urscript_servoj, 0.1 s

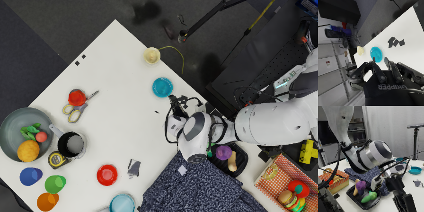R joints -7 32 -23 -125 -55 136 51, 375 -383 83, -38 -62 -68, 35 59 -73, 39. Camera 551 -309 1215, -10 -9 -99, -67 74 0
servoj([-0.1246, 0.5558, -0.4026, -2.1844, -0.9676, 2.3716, 0.8933])
rq_move(142)

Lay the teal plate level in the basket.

servoj([-0.1271, 0.6448, -0.4217, -2.1198, -1.0017, 2.3799, 0.9264])
rq_move(139)
